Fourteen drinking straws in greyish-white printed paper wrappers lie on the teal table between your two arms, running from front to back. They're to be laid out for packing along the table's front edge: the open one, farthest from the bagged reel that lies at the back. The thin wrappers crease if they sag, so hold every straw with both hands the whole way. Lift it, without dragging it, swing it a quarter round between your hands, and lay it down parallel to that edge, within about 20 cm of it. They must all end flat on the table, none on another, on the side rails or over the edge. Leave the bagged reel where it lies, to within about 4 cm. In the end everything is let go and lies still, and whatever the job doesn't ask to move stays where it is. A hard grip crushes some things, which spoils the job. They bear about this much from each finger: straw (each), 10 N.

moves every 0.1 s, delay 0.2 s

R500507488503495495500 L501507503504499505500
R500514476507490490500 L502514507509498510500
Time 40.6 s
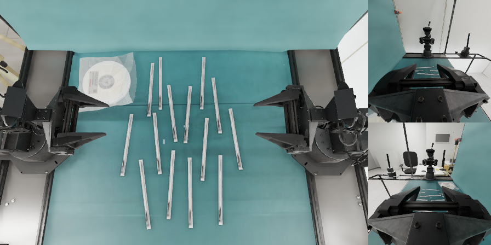C573 R541626292400501501501496600062 L456624291600502499499499400062

R500517466510486487500 L503517509512498513500
R499514463511485488500 L505515511512498513500
R496513464511485489495 L507513511512498512494
R495514465511485489495 L508512511512499512494
R494513465511485489494 L510511511512500512494
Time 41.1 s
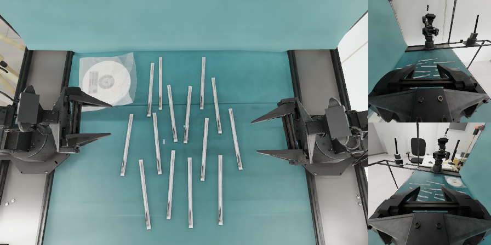C573 R541634280403519485482484597060 L456633294598521503500513401060

R493513465512485489500 L510511510512500513500
R491514465512486490500 L512512509512502513500
R490514466512486490500 L513512509512502513500
R489514466513486490500 L515511509511503513500
R488514467513486491500 L516512508510504513500
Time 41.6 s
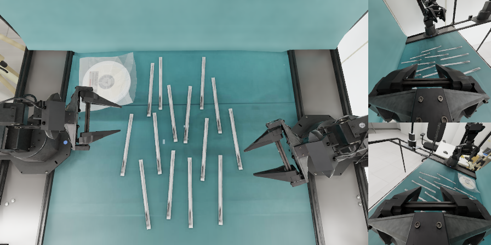C573 R538643266413541471458473587055 L460642297591542506493529405055

R487513468513487491494 L518512507508504513493
R486513469513488491494 L519512506507505513493
R485512469514489491494 L520512504506506513494
R484512471515489492500 L521512504505506513500
R483512472516489492500 L522511501505508512500
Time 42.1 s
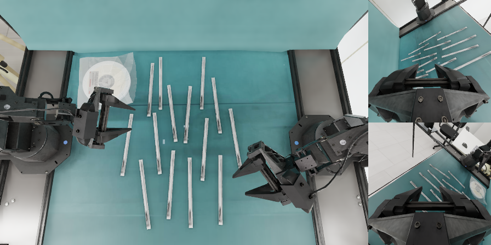C573 R534651254427559467439465571049 L466650299580559507478539411049

R482512473516489492500 L523511500505509512500
R481512475516490492500 L523512498504510512495
R481512476515490492500 L524511497503511512495
R480512478515491492494 L525511495503512512495
R480511479515491492494 L526511494502513512500
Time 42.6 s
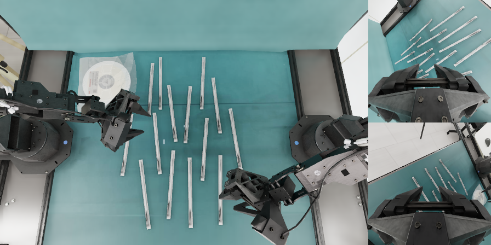C573 R526660244442577474423460550047 L474659298565576501456539419044

R480511482515491491494 L527511491502515511500
R479510483514491491500 L527511488502516510500
R480510486514492491500 L526511486501516510495
R480509487513493491500 L525509482501517510495
R481508489512493491500 L525508479501518509495
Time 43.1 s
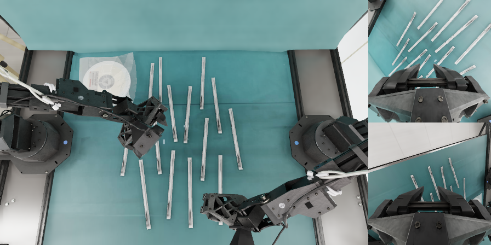C573 R518669237459590488411464529039 L484668295547588492432530433040

R482508491512493491500 L524507478501519508500
R483507493511494490494 L523508476501519508500
R483505495510494490494 L522507475501519508500
R484505497509494490494 L521505473501520507495
R484504500508495491500 L521505472501520506500
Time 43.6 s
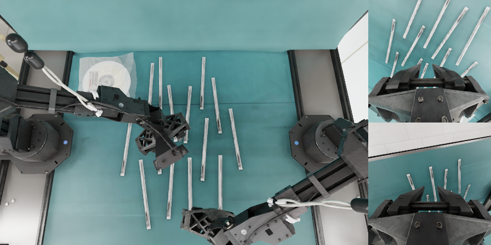C573 R510679234479598506403478511033 L494678286524595483411515457035

R485503502507496492500 L518504474501518505500
R488500502505497493500 L515501476500516504500
R490497502504498495500 L513497479500514503500
R493492501 L509493487500509501500
R494491501501499499500 L509491488500507499500
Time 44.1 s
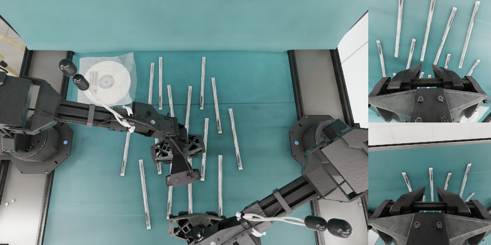C573 R506685235492598516400492503031 L499685276509598480402504480030

R493490500500499499500 L508490490500507499500
R494490501500499498500 L508490488500507499500
R494490501500499499500 L507489489500507499500
R494489501500499500500 L507489490500506499500
R494489500500499500500 L507489490500506498500
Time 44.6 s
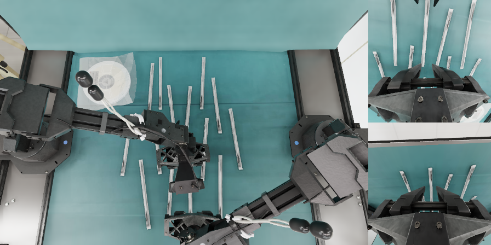C573 R505688236498598520400498501031 L501688272502598480401500490030

R495489500500499499500 L507489490500506499500
R495489501 L507488491499505498500
R495487499 L506486494499503497500
R496486499 L505485496499502497500
R496486498 L505484497499501497500
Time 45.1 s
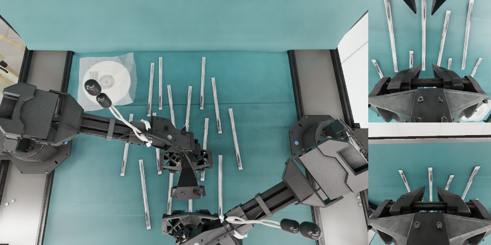C573 R504689236502598522400502499031 L502689269498598481400497496030

R496486499 L505485497499501497500
R496485499498500503500 L505486497499501497500
R496486499 L505486497499501496500
R497487498 L504487498499501497500
R498489498 L502489499
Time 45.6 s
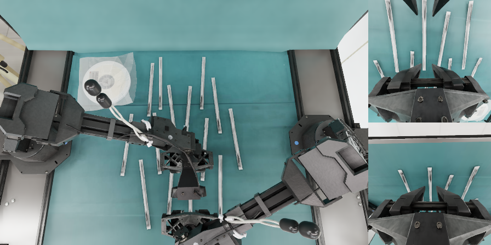C573 R504688236502598521400502499031 L502689269498598481400497497030

R499494500 L502491499
R500497499 L502494500
L501497500
hold
hold
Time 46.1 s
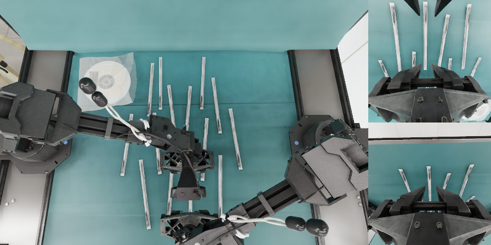C573 R503686236500598520400500499031 L503686268500598480400499497030

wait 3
R503511498 L502510499
R504520498 L503519497
R506526497 L504524496501501500500
R506523498 L501524497
R506524499502500498500 L499525499
R505525499502500497500 L498525501
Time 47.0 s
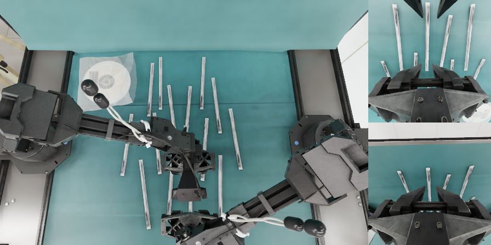C573 R503689236498598519400498499031 L505688267502598480400502498030

R505525500502500497500 L497526502500500503500
R505523500502500498500 L496526501500500503500
R504521500 L494525502501500504500
R506521500502500498500 L494525503501499504500
R506522500502500497500 L494525502501500504500
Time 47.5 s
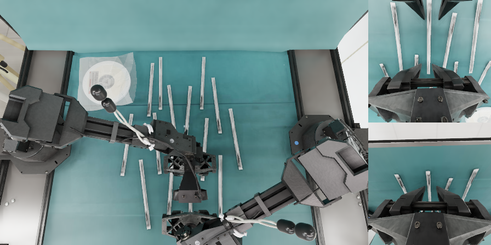C573 R503693235498598519400498500031 L506692267504598480400503499030

R505521500502500497500 L493524502500500504500
R505518500 L493521502501500504500
R505514499 L493518502501499504500
R505512500 L492517502501500504500
R504512500 L493516502500499504500
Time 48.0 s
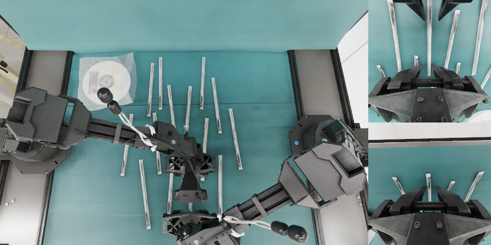C573 R503696236499598520400499500031 L506695267503598480400503499030

R504512500 L493516502500499504500
R504512500 L493516503501499504500
R503508500 L493513501501500503500
R503505500 L495508501
R503504499 L498503501
R502504499 L498503501
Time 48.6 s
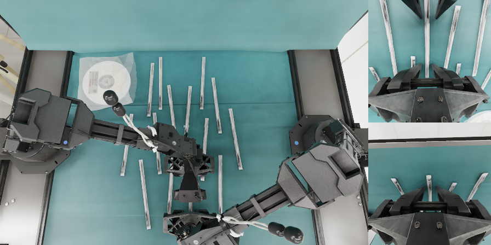C573 R504698236500598520400500500030 L505698267501598480400501499030

R502503499 L498503501
R502503499 L498503501
R502503500 L499503502
R502504499 L498503501
R502502499 L498501501
R502499499 L499498500
R502498499500500500477 L498498501500500501477
R502499499500500500477 L499498501500500501477
R502500500500500500488 L499498501500500500488
L501499501
hold
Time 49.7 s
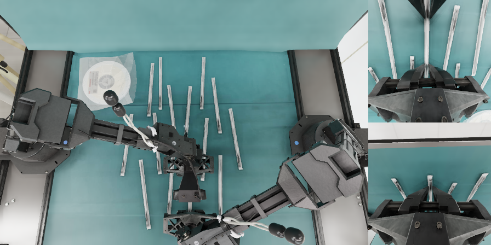C573 R504698236500598521400500500007 L504698267500598480400500499007

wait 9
R502499500
R502499499
hold
R502485500 L500484500
R502470500 L500469500
R501471499 L501471500
R498477498 L503480499
R496485498 L504489499
R496486498 L504491498
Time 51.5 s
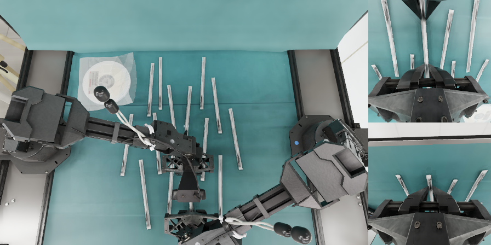C573 R505695236502597522400502500007 L503693267499598481400498499007

R496486497 L504492499
R496489498 L505492499
R497492499 L504494500
R498496499 L503495499
R498498500 L502497500
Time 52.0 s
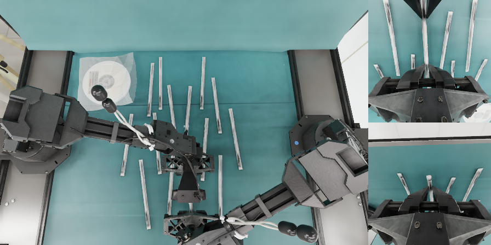C573 R505692236501598521400501500007 L504691267499598481400499499007

L502498500
hold
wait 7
R504499498500496500500 L499499498500496500500
R507498496500493499500 L498497496500492500500
R515494492500486500500 L497495490500486500500
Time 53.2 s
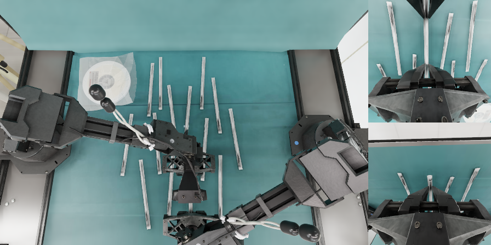C573 R504691235500598521400500499007 L504690267500598480400500498007

R522493488500481500500 L494495485500482501500
R525494486500478500500 L494498482500480501500
R525497485501478500500 L495500479500480500500
R526501486501478500500 L496503478500480501500
R526502487501478500500 L496504477500480501500
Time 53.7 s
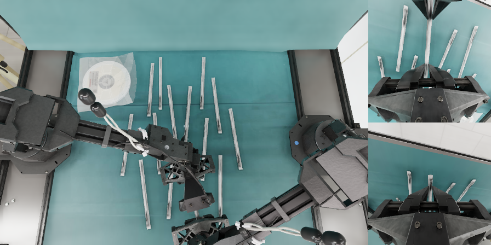C573 R511688230494598519404500472007 L504687261507598481405500469007

R526502488501478500500 L497504476501480501500
R526502489501478499500 L498504475501480500500
R525502490501478499500 L499504473501481500500
R526502489501478500500 L500504471501481500500
R526503489501478500500 L502505470501481501500
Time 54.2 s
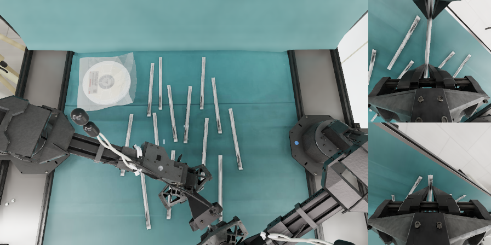C573 R520688224489598516417500444007 L504687251512598483419499441007

R526504490501478499500 L504507469501481500500
R525505492502478499500 L504510470501480501500
R524505493502479499500 L505512470501480501500
R523505494502479499500 L505513469502481502500
R521505495502479499500 L505512469502481502500
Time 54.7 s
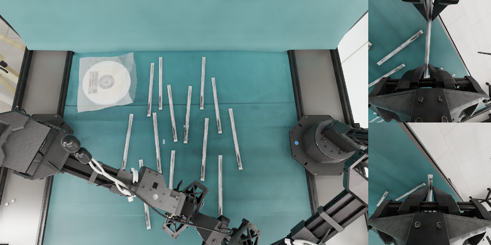C573 R531687218483598510443499418007 L506685236518597487447499415007

R519505496502478500500 L505513469502481502500
R519505498502478500500 L506514470502481501500
R518511500502479499500 L507518471502481501500
R515515501502480499500 L507522472502481501500
R510514503502487499500 L504521482503488501500
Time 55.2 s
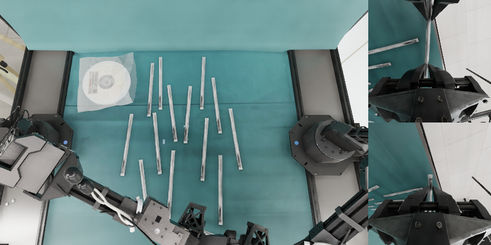C573 R538687214480598505472499404007 L508685224520598492474498403007

R508513504501488499500 L503520485503490501500
R508512505502487499500 L505518486502489501500
R509512505502487499500 L505517486502488501500
R506510506502493499500 L503515492502493501500
R504513506502497499500 L501517498503498501500
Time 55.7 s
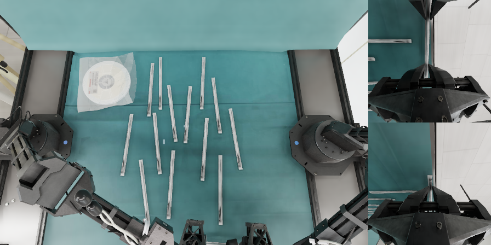C573 R542691212479598499497499400007 L511689214521598497499497400007

R503516506 L500519501
R503517506 L500520501
R503519507503500499500 L500521502
R504520507503500499500 L501521503
R504522508503500498500 L501521503
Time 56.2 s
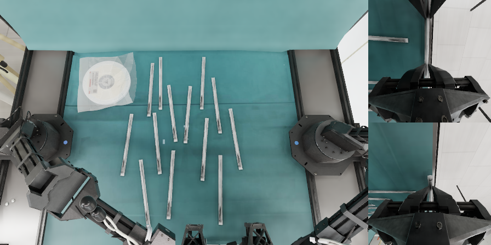C573 R542692212478598497501497400007 L511692212520598498501498400007

R503521509503501498500 L500521505
R503518509503501498500 L500518504
R503515509504501498500 L499516505
R503514510504501498500 L499515506
R503513509504501498500 L499515506
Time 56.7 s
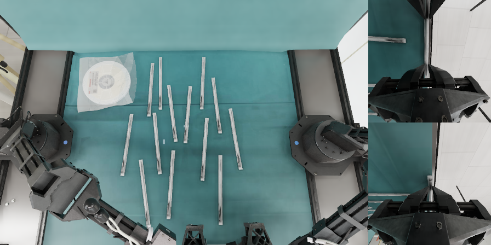C573 R543695211478598497501497400007 L511694212521598498501497400007

R503513509504501498500 L499515505
R502513509504501498500 L499515505
R502510508503500498500 L499511504
R501506506 L499507504
R501504504 L498505502
R502502502 L499503500
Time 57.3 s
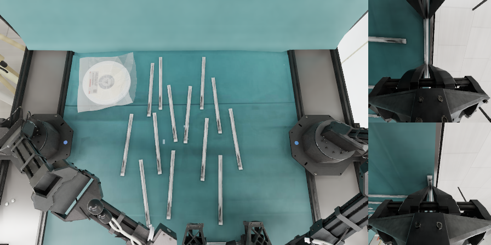C573 R543697213479598500500500400007 L511697213521598500501500400007

L499501499
L499501498
L499499498
L499500498
L500498499
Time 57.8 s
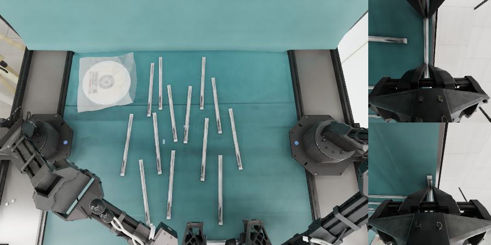C573 R543698214480598500500500400007 L511698214520598500501500400007

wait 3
R501500500500500500515 L499499499499500500514
R500500499500501500515 L499500499499500500514
R499499498500500501509 L501499500500500499509
R499499498
R499500498 L500499502
L500499502
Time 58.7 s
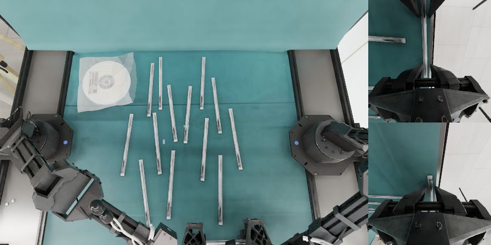C573 R543698214480598501500501400021 L511698213520598499501499400019

hold
R499488498 L500488501
R499478499 L499478501
R499471498499504500506 L501469505500503500507
R498468497498507501506 L505463507499507498507
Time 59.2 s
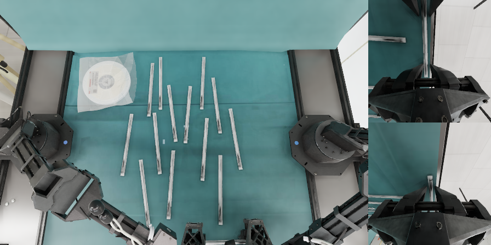C573 R544697215481598502500502400021 L510698214518598501501501400019

R498476499498514501500 L508466515498514497500
R498485499498519501500 L509475525499518497500
R497490501499521501500 L510483533499519497500
R496492503499521501500 L511485535499520497500
R494493504499521501500 L511485534499520497500
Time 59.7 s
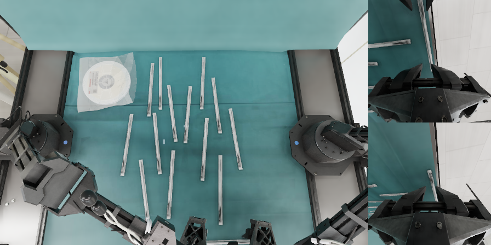C573 R543690215481598506477501403026 L510692220517598498477502403026

R493495506499522501500 L511485532499520497500
R492496508500522501500 L512486533499520497500
R490497510500522501500 L512486533499521497500
R489497512500522500500 L513486534499520497500
R489497513500523500500 L514486533498520496500
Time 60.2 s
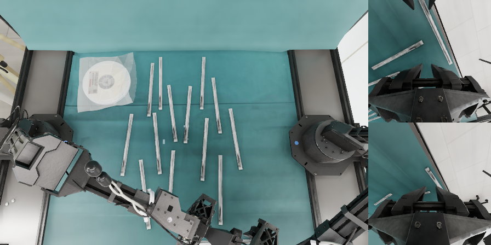C573 R542688218483598511446500416026 L513691235516598494445504417026

R488497513500523500500 L514487533499520496500
R488497514500523500500 L515486532499520496500
R488497514499523500500 L515487531499520497500
R487497515499523500500 L516486531498520497500
R486498515499523500500 L517487529498520497500
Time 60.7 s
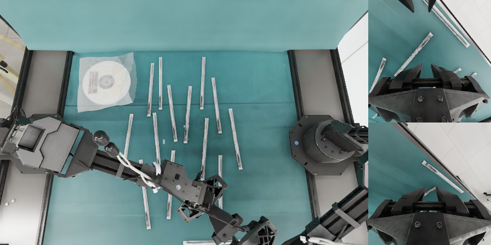C573 R539688223488598516423501436026 L517690248515598490422505438026

R486500516500523500500 L518491528498519497500
R486502515500523501500 L519497527499520497500
R487504515500522500500 L517505524499519498500
R489502510499515500500 L513504517499512498500
R490502510499513500500 L512504514499510499500
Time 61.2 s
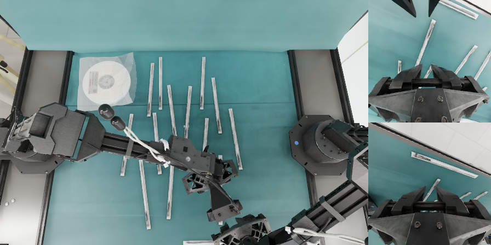C573 R535688230494598520406501467026 L522687260513598485405508468026

R490502508499513501500 L512503511499511499500
R490502509499514501500 L511504510498512499500
R491501507499511500500 L510502510498508499500
R492500506500509500500 L509501508499506499500
R492499505500509500500 L509500507499507498500
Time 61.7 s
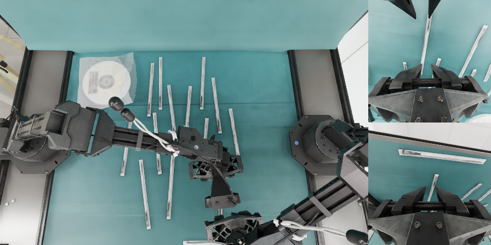C573 R532690234498598521401500486026 L526689265510598482401508488026

R492499505499510501500 L510500507499508498500
R491499506499510501500 L510500508499508499500
R491500507499510500500 L509501508498507499500
R492499505499507500500 L507501506498504499500
R495498503499504500500 L505500504
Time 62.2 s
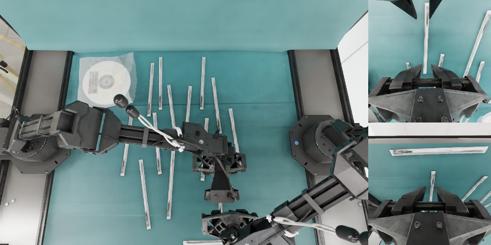C573 R530691237501598521400501501026 L528690268508598481400509502026

R496497500 L505498502
R496497499 L504499501
R496498500 L504499501
R496498500 L504499501
R497498501 L503499501
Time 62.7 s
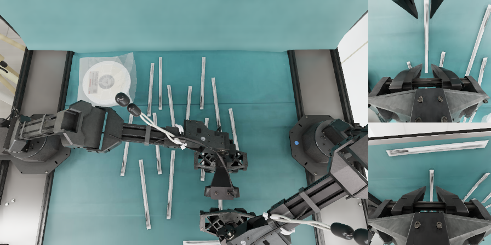C573 R529691237502598521400501503026 L529690269509598480401510503026

R498499501 L502500502
hold
hold
hold
hold
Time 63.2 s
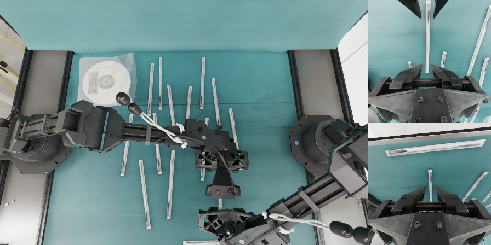C573 R528690238502598520400501504026 L530690269509597480401510502026

R500506500 L500507500
R500512501 L500512501
R501514501 L500515501500501500500
R502513502 L498515501
R503512503 L497514502
R504512503 L496513501
R503512503 L496514501
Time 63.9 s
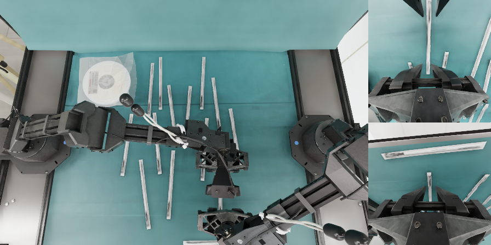C573 R528694237501598519400500505026 L531693269511597479401512504026

R503513503 L497513501
R504511503 L497513501
R504508503 L496510501
R504505504 L496507500
R504504504 L496505501
